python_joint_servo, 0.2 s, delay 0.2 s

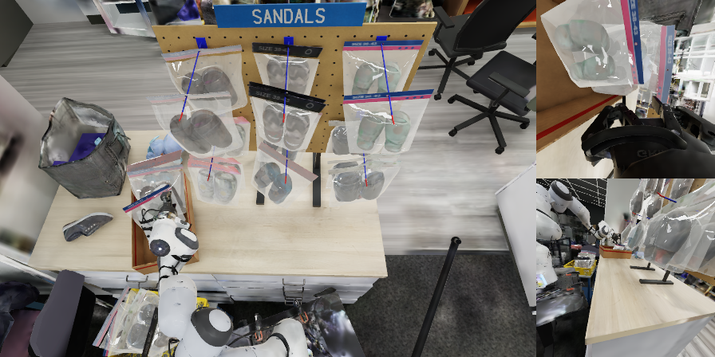R joints -104 -44 118 -108 6 179 129, 758 260 220, 83 -10 -55, 54 -8 84, 59. Camera 10 -1 1447, 48 -12 -87, -35 -94 -6
arm.servo_j([-1.821, -0.768, 2.064, -1.891, 0.102, 3.124, 2.258])
arm.gripper.move(0.059)

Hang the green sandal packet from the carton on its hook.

arm.servo_j([-2.073, -0.527, 2.374, -1.754, 0.095, 2.890, 1.972])
arm.gripper.move(0.060)
